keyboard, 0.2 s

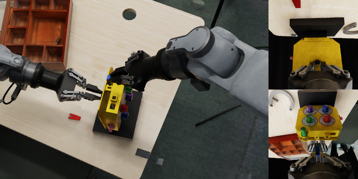R -57 777 356, -70 70 14, -21 -1 -98, 12. L -86 893 355, 94 27 -21, 21 1 98, 14. Camera 1015, 0 92 39, 100 0 0

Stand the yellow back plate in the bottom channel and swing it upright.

R> x12 L> d1 j1 x14
